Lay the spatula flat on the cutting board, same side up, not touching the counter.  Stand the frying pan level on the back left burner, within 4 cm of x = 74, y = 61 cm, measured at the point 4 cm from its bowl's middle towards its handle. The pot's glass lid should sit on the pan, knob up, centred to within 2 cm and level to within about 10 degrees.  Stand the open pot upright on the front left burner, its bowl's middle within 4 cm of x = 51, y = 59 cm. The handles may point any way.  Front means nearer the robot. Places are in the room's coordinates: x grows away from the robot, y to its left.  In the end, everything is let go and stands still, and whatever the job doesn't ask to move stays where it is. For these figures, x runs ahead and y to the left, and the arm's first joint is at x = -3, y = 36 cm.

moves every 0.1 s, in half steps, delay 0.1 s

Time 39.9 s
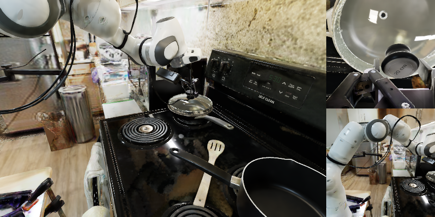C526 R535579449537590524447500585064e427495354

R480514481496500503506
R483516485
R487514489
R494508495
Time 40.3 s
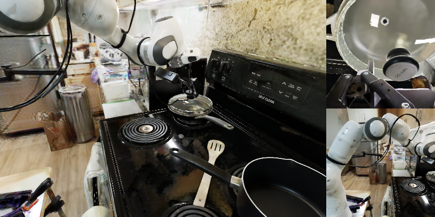C526 R533580447536591523447500585074e426493353

hold
hold
R503498504
R503500504
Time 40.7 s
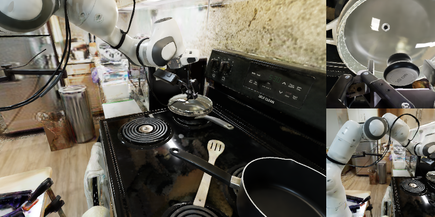C526 R532580447536591522447500585074e426493353

R503500504
R503500504
R503500504
R503500504
R504500502
R504500502
R504500502
R503500504
R503500504
R503500504
R503500504
hold
hold
hold
hold
R502504501
R502504501
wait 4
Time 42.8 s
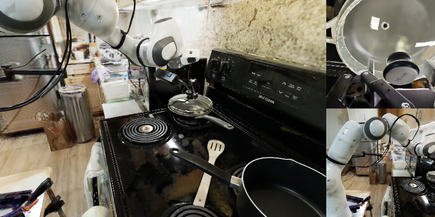C526 R532581447536591522446500584074e426493353

hold
R492480494498496504500
R483460489496492504500
R473436460491484509500
R463418428487476513500
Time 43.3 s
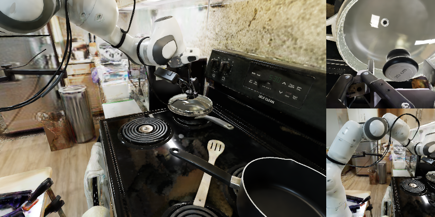C526 R533579447536591522446501584074e426493352

R468436403486476515500
R472462392490476515500
R472494390492478516500
R467510414495482515500
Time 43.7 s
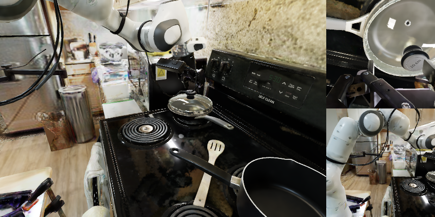C526 R534569435531593518438505579074e425487347

R465516418495482515493
R465514418495480515493
R468512408493480514495
R468504421496482512500
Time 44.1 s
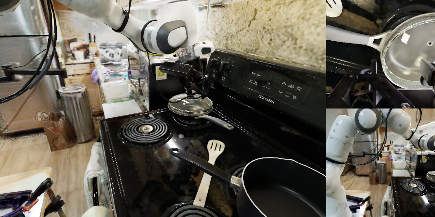C526 R535572423526595516433506574067e425485342

R469504419496482512500
R466504416496482513500
R468506408495480515500
R466504425497484514500
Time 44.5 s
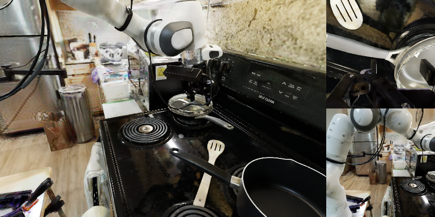C526 R537574410522597513428507570067e425483338

R469504424498482513495
R468506421498482513495
R468508412496480513495
R469504428498484513500
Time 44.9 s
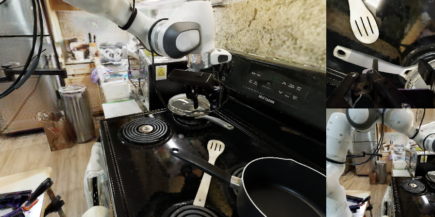C526 R538576398517598511424507565062e426481334

R470504427498482513500
R470506422498482513500
R471508414498480513500
R471506429499484511500
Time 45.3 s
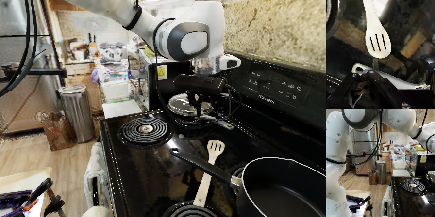C526 R539578386513599508420506559062e426481331

R471512429498484513494
R470520427496482512494
R473526419496480513500
R475522434497484510500
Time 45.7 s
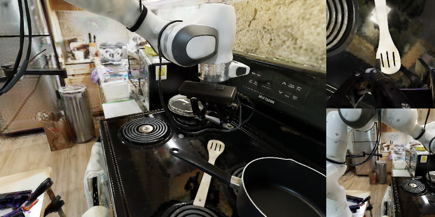C526 R540581375509599505416505554056e427480328

R477530439497484510500
R477536448497484510500
R476540454497484510500
R480538459497486510500
